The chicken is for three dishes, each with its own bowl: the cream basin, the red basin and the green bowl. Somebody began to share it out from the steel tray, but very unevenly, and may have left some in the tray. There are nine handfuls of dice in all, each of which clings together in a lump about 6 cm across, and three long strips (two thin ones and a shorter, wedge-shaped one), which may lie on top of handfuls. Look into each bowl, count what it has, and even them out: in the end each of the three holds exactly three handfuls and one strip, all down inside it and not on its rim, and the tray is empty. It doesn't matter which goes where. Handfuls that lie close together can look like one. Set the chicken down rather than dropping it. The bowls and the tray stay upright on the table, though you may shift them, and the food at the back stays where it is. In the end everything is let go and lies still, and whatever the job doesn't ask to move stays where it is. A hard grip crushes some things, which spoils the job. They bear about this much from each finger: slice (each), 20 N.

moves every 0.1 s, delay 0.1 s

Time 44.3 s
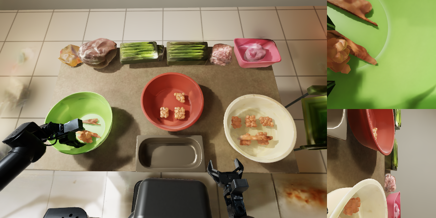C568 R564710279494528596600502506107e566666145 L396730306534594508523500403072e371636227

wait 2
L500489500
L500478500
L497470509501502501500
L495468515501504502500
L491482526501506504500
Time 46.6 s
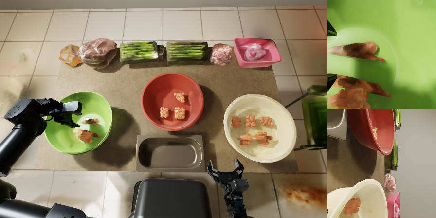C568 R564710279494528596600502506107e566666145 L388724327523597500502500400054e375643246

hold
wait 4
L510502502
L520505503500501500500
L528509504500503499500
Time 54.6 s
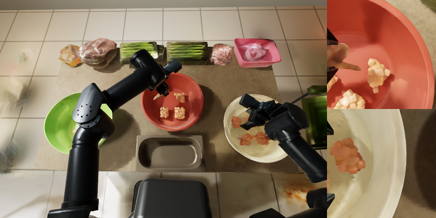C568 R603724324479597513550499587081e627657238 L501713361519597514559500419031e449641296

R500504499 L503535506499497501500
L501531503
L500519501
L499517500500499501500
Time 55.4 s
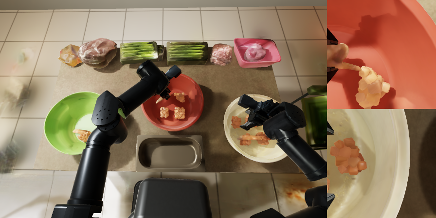C568 R603725324480597511548500588081e627658239 L502729365518597514564500423031e459648295

L500513497
L500512497
L501511498
L501511498
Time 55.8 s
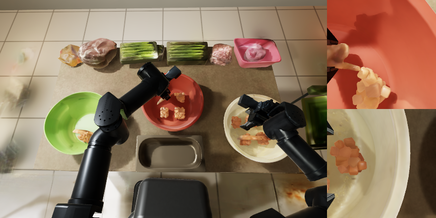C568 R603725324480597511548500588081e627658239 L502732365518597515564500423031e460650294

L500511497
L500512497
L500512496499501501515
L500511495499501501515
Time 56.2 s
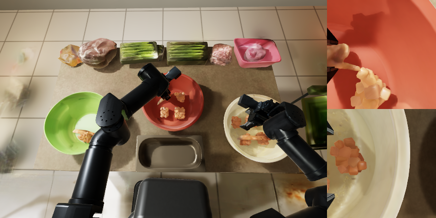C568 R603725324480597511548500588081e627658239 L502734365518597515564500423033e461651294

L501508496499500501510
L501503499
L502503498
L502503498
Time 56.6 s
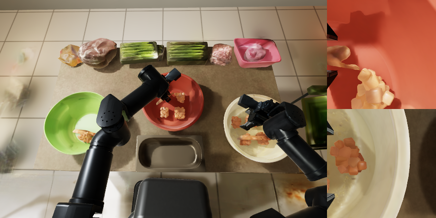C568 R603725324480597511548500588081e627658239 L502736365518597515564500423044e461652294

L501502499
hold
hold
L500490500
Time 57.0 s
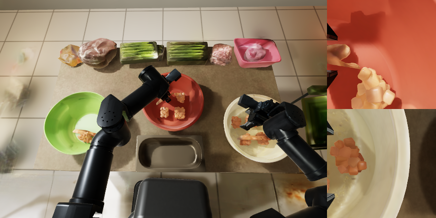C568 R603725324480597511548500588081e627658239 L502736364518597515563500423044e460652294

L500479500
L501468501501505499500
L501463500502509498500
L505477490502514497500
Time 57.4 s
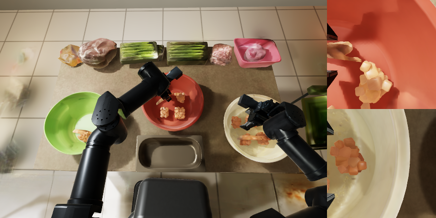C568 R603725324480597511548500588081e627658239 L503728363519597513560499420044e456649295

L510493481502517496500
L511504475501518497508
L510506474501518497508
L509505476501517497512
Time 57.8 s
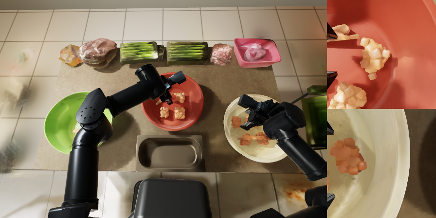C568 R603725324480597511548500588081e627658239 L508725355527596510539499408049e445647296

L507503478501515497508
L504501488501508499505
L503500491501507499509
L504499490501509499508
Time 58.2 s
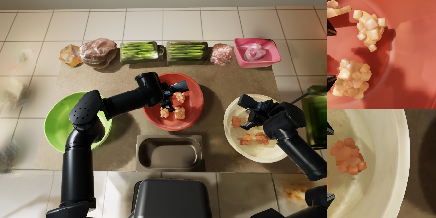C568 R603725324480597511548500588081e627658239 L511726347532595506522498403059e438648295

L502499492501506499505
L501498494501505499508
L502498493501505499508
L501499494501504500505
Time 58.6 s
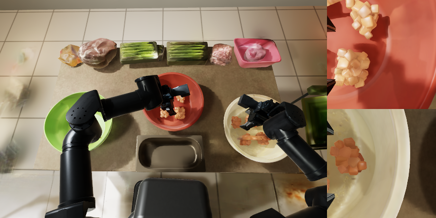C568 R603725324480597511548500588081e627658239 L513726344534594503513499401069e436647295

L501499496501504500509
L501499496501505499508
L501499496500504499505
L500499496500503500500
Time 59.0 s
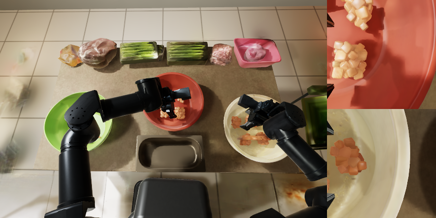C568 R603725324480597511548500588081e627658239 L514726341535594502507499400079e435647295

L501498496501504500500
L500498498e496503499
L498499501e497504499
hold
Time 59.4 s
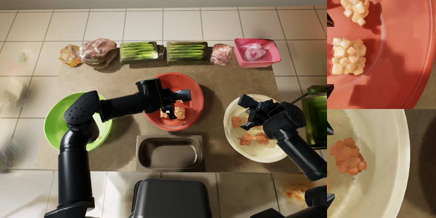C568 R603725324480597511548500588081e627658239 L514725340535594501502500400080e434647295

hold
hold
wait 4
R495503500500493500511 L506502499500499500509
R489505500500485500511 L512504498500499500509
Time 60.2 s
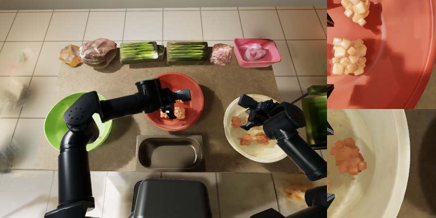C568 R602726324480597510546500589082e627658239 L514726340535594501503500400081e434648295

R489507499500483500508 L517508497500500499507
R491508499500483500500 L516511498
R494509499500483500500 L511516499
R496510500500483500500 L508518500
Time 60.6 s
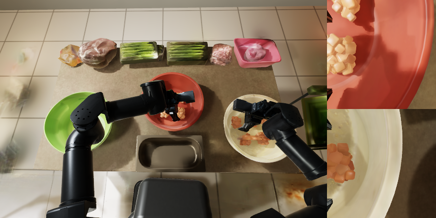C568 R598728324478597505522500597091e626659240 L519729339536593501503500400089e438650295

R498515500500488500500 L504518500
R498520500500493500500 L503516499
R498521499500497500494 L502512499499500500494
R498519498499499500494 L502509499499500500494
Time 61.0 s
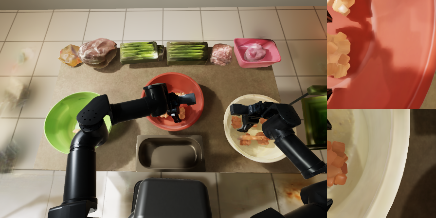C568 R597735324477597502507499600090e625661241 L521735339536593501503500400088e441654294

R499514499499500499488 L502507500500500501488
R499510500500500499488 L502507500500500501488
R500505500500500500488 L502505500500500500488
R501502499500500500488 L500502500500500500488e499506498
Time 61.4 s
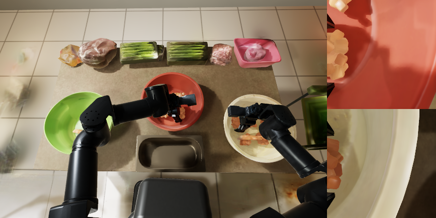C568 R596739324477597501506500600077e624662242 L522737339536593501504499400074e442655294

R500501499500500500488 L500501500500501500488
R500501499500500500488 L502501498500500499488
R500501499500500500488 L501501499500500500488
R500500499500500500494 L501501499500500500494
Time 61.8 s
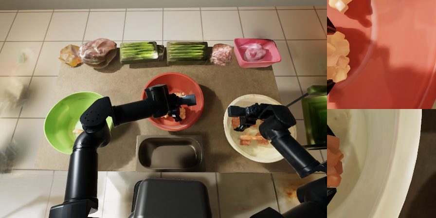C568 R596739324477597501506500600067e624662242 L522738339536593501503500400065e442656294

R500491499500500500494 L500491499500500500494
R500481499500500500494 L500481499500500500494
R500465502501501500504 L500464502501500500504
R501453504 L500451505
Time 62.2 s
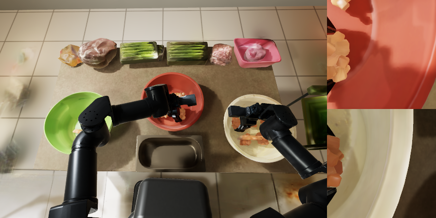C568 R596735322477597500506501600066e625661241 L521734338535594500503498400065e441654294

R498454506 L498452505
R495460506 L495459504
R495476505 L496476503
R499489504 L499489504
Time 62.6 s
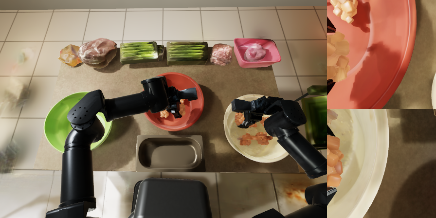C568 R594719324477597501506500600066e626657241 L520718338535594501503500400065e438646295

R501497501 L500497502
R501497501 L500497501
R500497501 L500497501
R500497501 L500497502
R501498501 L500498502
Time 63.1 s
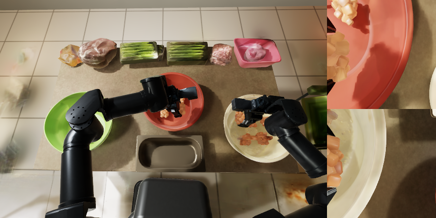C568 R594719324477597502507500600066e627656241 L520718338535594501503499400065e438646295

L500498502
hold
hold
hold
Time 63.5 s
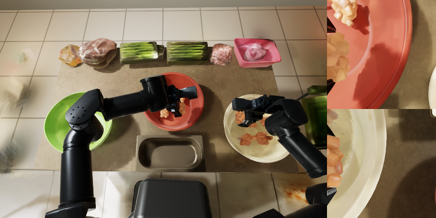C568 R594718324477597502507500600066e627656241 L520717338535593501503500400065e437645295

hold
R498485499500501500500 L489493499500499500500
R497470498500502500500 L479486499500498500500
R497474501 L483488500
R489478503501502500500 L483489499500498499500
R479477502500503500500 L477489496499497499500
